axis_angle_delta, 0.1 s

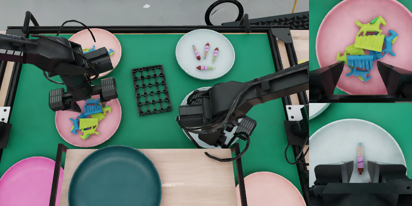R 45 -212 28, 30 -19 -93, -53 -85 0, 25. L 70 172 34, -15 -9 -98, -19 98 -6, 68. Camera -220 -14 749, 39 -1 -92, -1 -100 0

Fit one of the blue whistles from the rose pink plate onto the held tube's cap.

right position: 0.1 -0.1 -0.5; rotation: -0.81 0.51 0.28 0.4; gripper: 2.4
left position: 0.0 -0.1 -0.5; rotation: 0.82 0.09 0.57 0.1; gripper: 6.8
